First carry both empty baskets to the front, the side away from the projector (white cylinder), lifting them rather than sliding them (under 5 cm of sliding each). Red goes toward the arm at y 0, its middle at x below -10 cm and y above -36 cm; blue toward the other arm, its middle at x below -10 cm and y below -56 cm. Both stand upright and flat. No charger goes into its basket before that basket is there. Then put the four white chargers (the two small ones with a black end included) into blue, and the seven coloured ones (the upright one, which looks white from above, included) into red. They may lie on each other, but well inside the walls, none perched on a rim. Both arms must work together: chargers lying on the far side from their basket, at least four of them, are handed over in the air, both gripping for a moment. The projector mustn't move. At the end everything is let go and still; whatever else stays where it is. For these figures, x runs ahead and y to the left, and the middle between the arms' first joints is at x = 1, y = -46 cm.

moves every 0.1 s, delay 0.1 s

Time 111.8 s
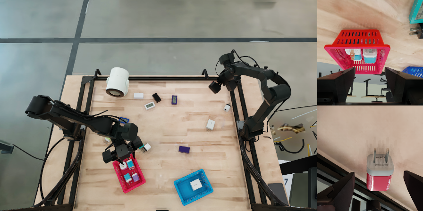C565 R588751405476595521433500426054 L463735283526579444590501544054

R498508502
R500504501499501500460
R500502500499500500460
R500500501500500500460
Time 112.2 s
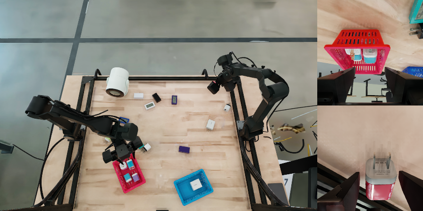C565 R587753405477595521432499427036 L463735283526579444590501544054

R500500500500500500473
R501496499500500500473
R502492498500500500473
R503490498
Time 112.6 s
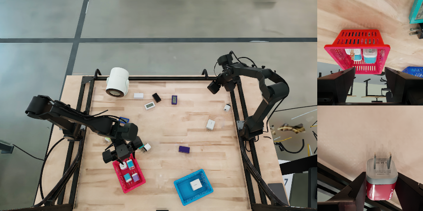C565 R587753405477595521432499427028 L463735283526579444590501544054

R503489498
R503489498
R503489498
R502489498
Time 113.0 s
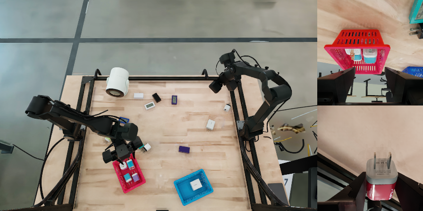C565 R588749404477595521432499427028 L463735283526579444590501544054

R502489498
R501493499
R501497500
hold
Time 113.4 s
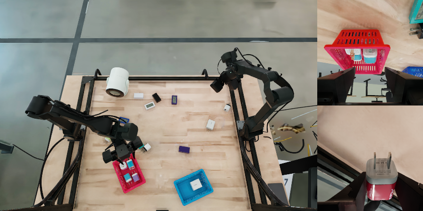C565 R589745403477595521432499427028 L463735283526579444590501544054

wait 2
R497499500
R488497500502497500490
R476495498504493500490
R465493496506489501490
R454491492508486501490
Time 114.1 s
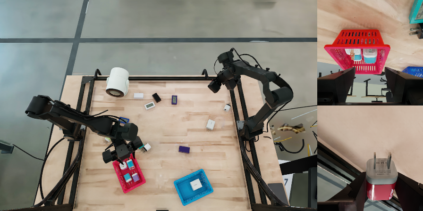C565 R583744403475594522437502422028 L463735283526579444590501544054

R444488487510484502490
R437486480510482503490
R432483472511480505490
R428481463511479506490
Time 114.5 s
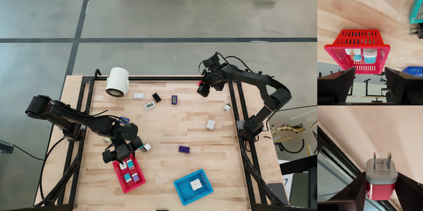C565 R560739397466590527457511410028 L463735283526579444590501544054

R427479453511478508490
R429477444510477509490
R434476435509477510490
R440475429508478510490
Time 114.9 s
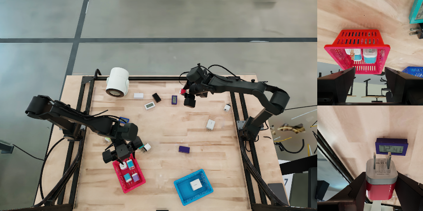C565 R530731377448581526485522404028 L463735283526579444590501544054

R448476424507479511490
R457476423505480511490
R467477424504481511490
R476478429503483510490
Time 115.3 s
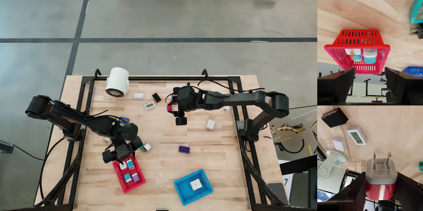C565 R510721347430570515510530405028 L463735283526579444590501544054

R483481437502486508490
R489485448501489506490
R493488462500492505490
R497493478500495504490
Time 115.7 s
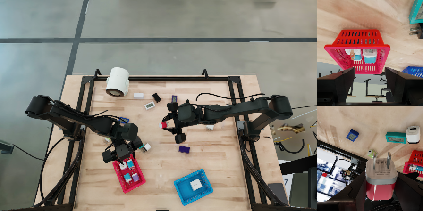C565 R503715324422562503524535409028 L463735283526579444590501544054

R499497492
hold
hold
hold
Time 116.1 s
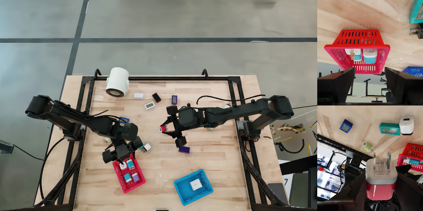C565 R502713320420560501526535410028 L463735283526579444590501544054

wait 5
L510496507505501493500
L518491512509503487500
L522488516512504484500
L522487517512505484500
L521486518513504484500
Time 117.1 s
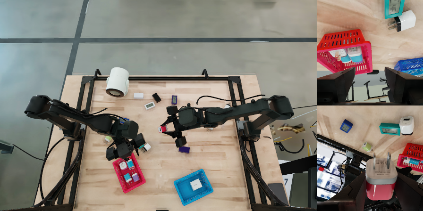C565 R502713320420560501526535410028 L469732288537579452590481539054

L521485518513504484500
L520485518514503485500
L520483520514503486500
L519481520515503486500
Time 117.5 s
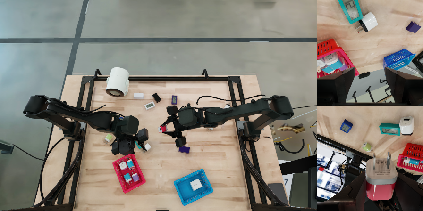C565 R502713320420560501526535410028 L478727295552577463585456528054

L518481521516502486500
L516481521516502487500
L516480522516502488500
L515478523517501488500
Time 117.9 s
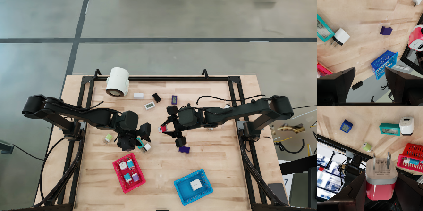C565 R502713320420560501526535410028 L485720303565573477576437513054

L515476523517501488500
L514476524518500489500
L513476524518500490500
L518487518514499492500
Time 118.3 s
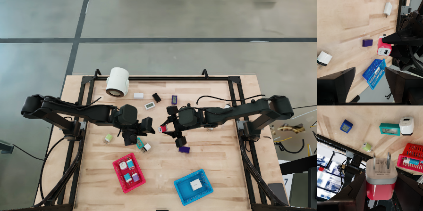C565 R502713320420560501526535410028 L491712312575565492565424495054

L521498513509499495500
L518503508505500497500
L514505504503500499500
L511507501
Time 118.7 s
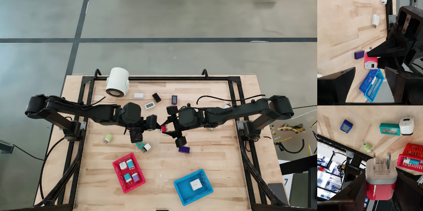C565 R502713320420560501526535410028 L498710317580560499560421486054

L509507500
L507506500
L506504500
L505503500
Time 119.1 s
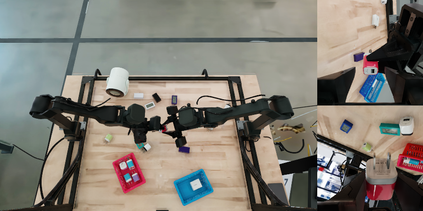C565 R502713320420560501526535410028 L502713317580561499560421485054

L505503500
L504503500
L504503500
L503502500
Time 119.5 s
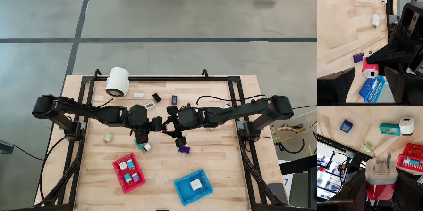C565 R502713320420560501526535410028 L504714316580561500560421485054

L502501501500500500460
L501501501500500500460
L501501500500500500460
L500501500500500500472
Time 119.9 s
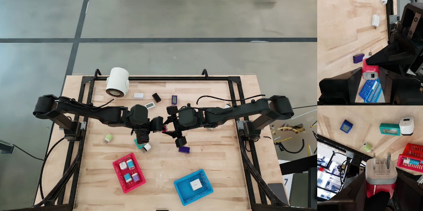C565 R502713320420560501526535410028 L504715317580560500560421486028

L500500500500500500472
L501501500500500500472
L501500500
hold
R500500499500500500527
R500500500500500500527
R504496500500500500524
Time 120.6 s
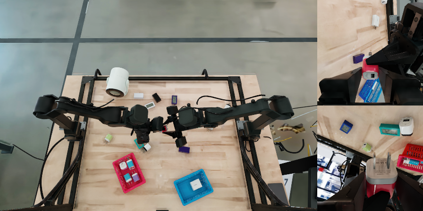C565 R502713320420560501526535410039 L504715317580560500560421486028

R509494500500500499506
R512492500
R512493500
R512493500
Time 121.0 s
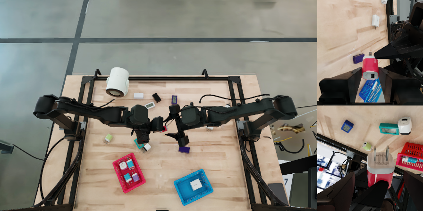C565 R506710320420560501526535410054 L504715317580560500560421486028

R512494500
R507496499
R502499500
hold
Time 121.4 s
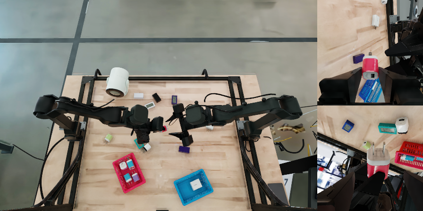C565 R509708320420560501526535410054 L504715317580560500560421486028

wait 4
L488491499499499500490
L476483498497498500490
L479489494490495501490
L487499491484493503490
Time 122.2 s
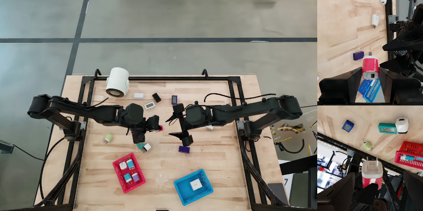C565 R509708320420560501526535410054 L499711316580560499560421489028

L493504489482492503490
L495506488482491503490
L497506489482491503490
L497506489481491504490
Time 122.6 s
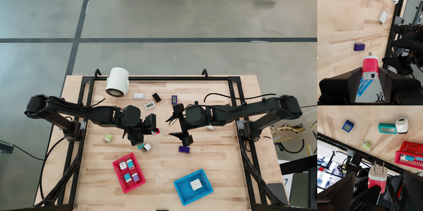C565 R509708320420560501526535410054 L496711312578562495562423516028

L497506489481491504490
L497507489482491504490
L496506489483491505490
L496506489483491505490
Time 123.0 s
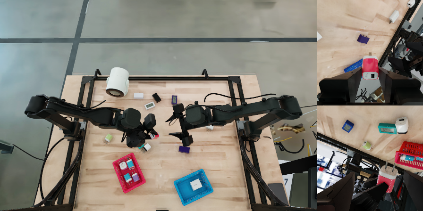C565 R509708320420560501526535410054 L495713307576565489562434542028

L496506489482490505490
L496506489482490505490
L496506488482490506490
L496506489483490506490
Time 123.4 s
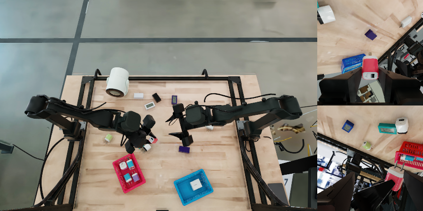C565 R509708320420560501526535410054 L494714303573566484559451565028

L495506489483490506490
L495506489483490506490
L495507489483490507490
L496505490483490507490
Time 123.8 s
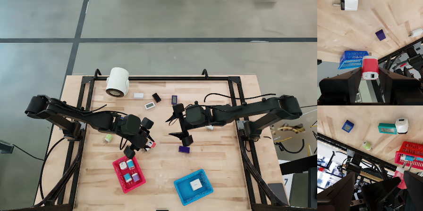C565 R509708320420560501526535410054 L492716298570568479551473582028

L495506489484490508490
L494506489484490508490
L494506489484489508490
L495505490484489507490
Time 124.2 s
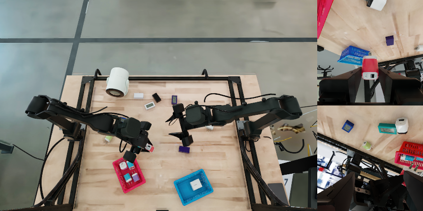C565 R509708320420560501526535410054 L491717294566570474539497592028

L495505490484489508490
L494506490484490508490
L494505490485489509490
L494506490485489509490
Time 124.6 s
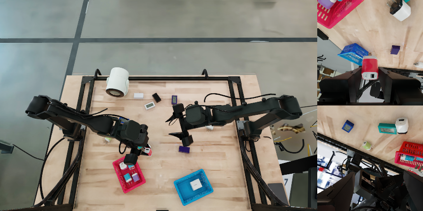C565 R509708320420560501526535410054 L489719291563571469523520595028

L494505489485489509490
L493506490485489509490
L494506490486489510490
L493506490486489510490
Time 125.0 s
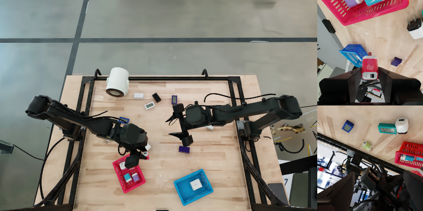C565 R509708320420560501526535410054 L487721287560572465504541591028

L494504490486489510490
L493505491486488510490
L493505491486488510490
L493506491486488511490
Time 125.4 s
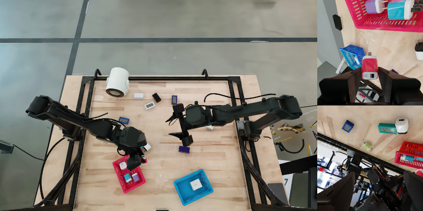C565 R509708320420560501526535410054 L484722284556573461483556581028

L493504491486489511490
L493505491487489511490
L493505491487488511490
L492505491488488512490
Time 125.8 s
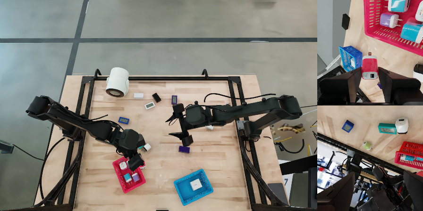C565 R509708320420560501526535410054 L482724281552574457462565565028

L492505491488488512490
L492505491488488512490
L492505492488488512490
L492505492488488512490
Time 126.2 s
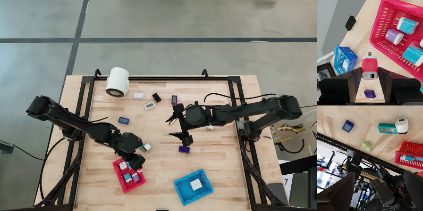C565 R509708320420560501526535410054 L479726277548575454441566546028

L492505492489488512490
L492505491489487513490
L492505491489488513490
L491505492489488513490
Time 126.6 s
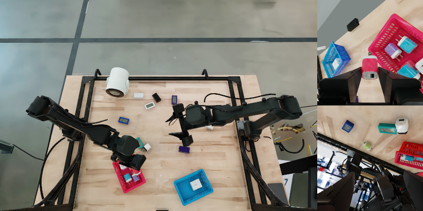C565 R509708320420560501526535410054 L476727274544575451424561524028

L491505493490488513490
L491505493490487514490
L492504492490487514490
L492504492490487513490
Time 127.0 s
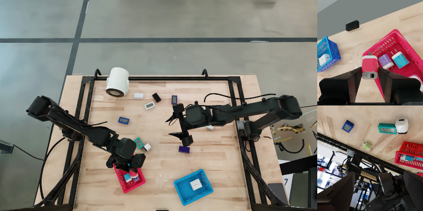C565 R509708320420560501526535410054 L472729272540576448412548502028

L491504492491487513490
L490505493491488514490
L491504493491488514490
L491505493491487515490
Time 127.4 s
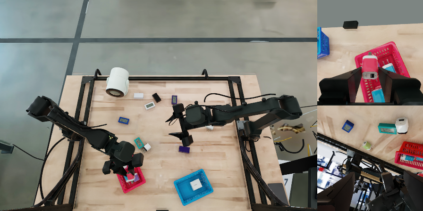C565 R509708320420560501526535410054 L468731269535576445407530481028

L491505493492487515490
L490505493492487514490
L491513494493488513490
L493521495494490512490
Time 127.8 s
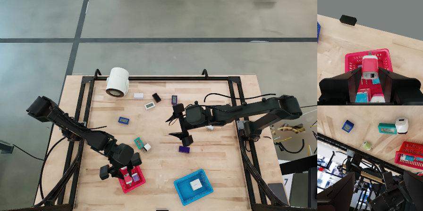C565 R509708320420560501526535410054 L464733266531576444408509462028

L496523497497495507490
L499523499499498502490
L500518500
L500513500
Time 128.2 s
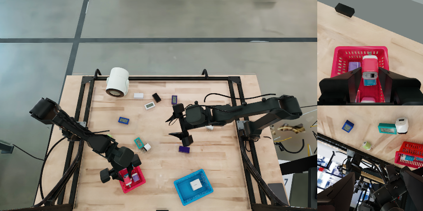C565 R509708320420560501526535410054 L463742265529577443411500455028

L499506500500500500514
L499503500500500501509
L500496500500500501507
L500489500
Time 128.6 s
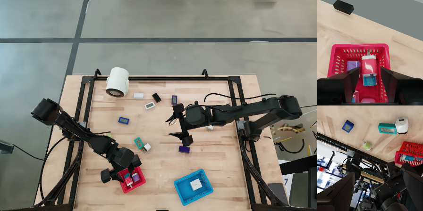C565 R509708320420560501526535410054 L463744265529577443411500455037

L499483500500500500517
L499480500500500500517
L500487500500500500511
L500496501
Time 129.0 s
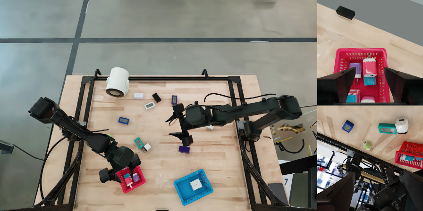C565 R509708320420560501526535410054 L463737265529577443411500455053

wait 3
R502503502501500499500
R507510507504498496500
R516520515508497491500
R525530521512495485500
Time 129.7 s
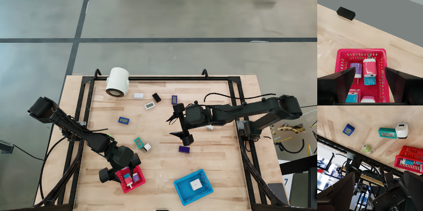C565 R511711322423563502528537411054 L463737265529577443411500455053

R533535525515493481500
R542540527515491478500
R550542527514488476500
R556541524512486474500
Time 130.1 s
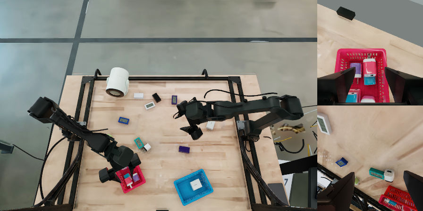C565 R525725331442581508548542423054 L463737265529577443411500455053

R560537520509484473500
R562533515506484473500
R562528510503484475500
R559522505500484477500
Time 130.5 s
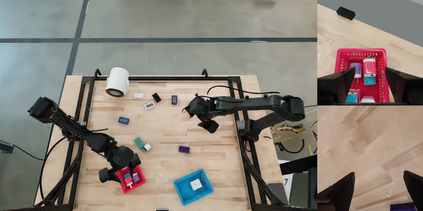C565 R549739338473596507576526441054 L463737265529577443411500455053

R552516502498485480500
R543512499497487484500
R532507498497491489500
R519504499498495494500
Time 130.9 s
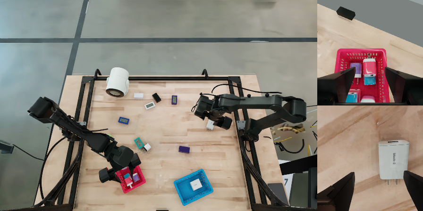C565 R568745338497600501590503457054 L463737265529577443411500455053

R508501500499498497500
hold
hold
hold
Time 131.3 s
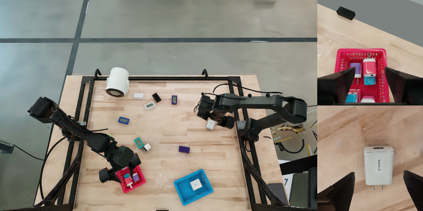C565 R572745338501600499591499460054 L463737265529577443411500455053

hold
R500506499500500501510
R500511499500500501510
R501514499500499500507
R500513500
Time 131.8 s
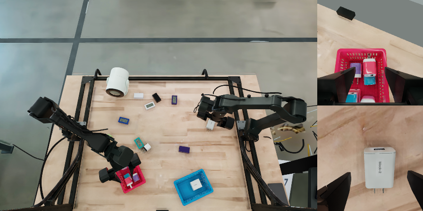C565 R571748338500600499592500460063 L463737265529577443411500455053

R500508500
R500507500
R501509499
R501509499
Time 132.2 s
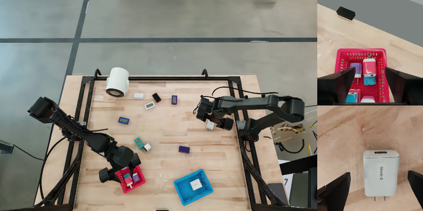C565 R571752338500600499592500460063 L463737265529577443411500455053

R501505500500500500460
R500502501500500500460
R500501500500500500460
R500500500500500500464
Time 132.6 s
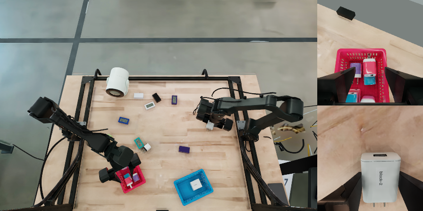C565 R572754337500600499592500460037 L463737265529577443411500455053

R501494500500500499464
R500489500500500500464
R499486500
R500486500
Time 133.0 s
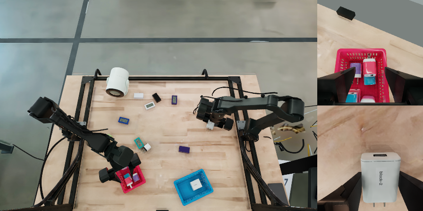C565 R572751337500600499592499460038 L463737265529577443411500455053

R500486500
R500485500
R500491500
R499496500
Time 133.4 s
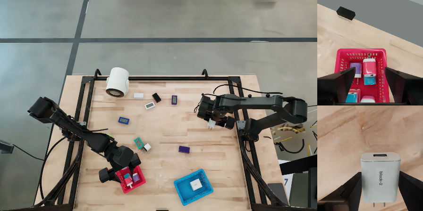C565 R572746337500600499592499460038 L463737265529577443411500455053

hold
hold
R498499500500499500490
R490495497500497500490
R480491493500494500490
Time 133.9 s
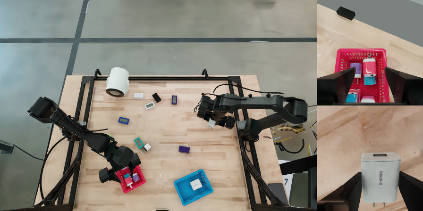C565 R571745337500600499592500461038 L463737265529577443411500455053

R470486487500491500490
R462484481500489500490
R456483473500487500490
R452483464500486500490
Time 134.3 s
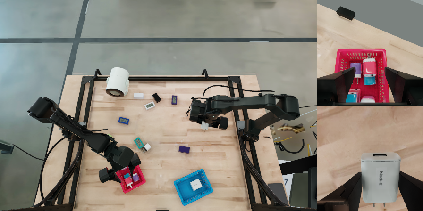C565 R558740331501600499597499474038 L463737265529577443411500455053

R451484454500484500490
R453485444500483501490
R457487435500483501490
R464490428500483500490
